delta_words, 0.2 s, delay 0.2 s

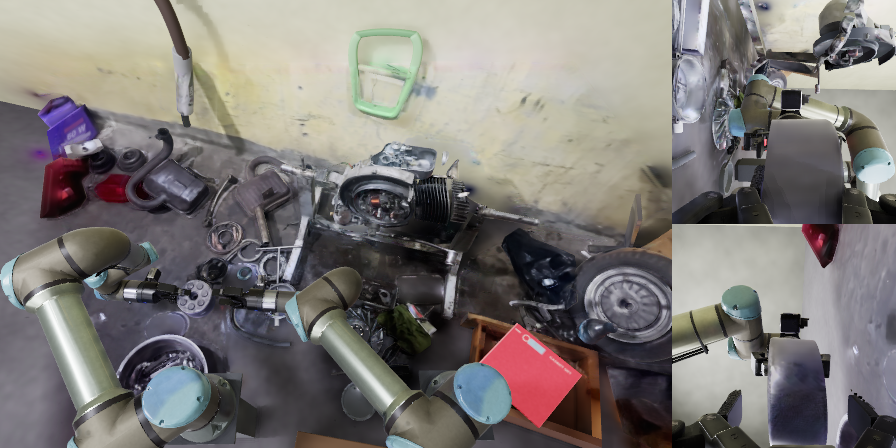R -411 1287 483, -100 0 8, 0 100 1, 87. L -502 1290 489, 100 0 -8, 0 -100 1, 49. Camera 1547, 0 85 52, 100 0 0

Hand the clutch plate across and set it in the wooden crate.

R left 17 down 3 near 5 tipaway 0 close 1 L right 0 tipaway 0 close 41
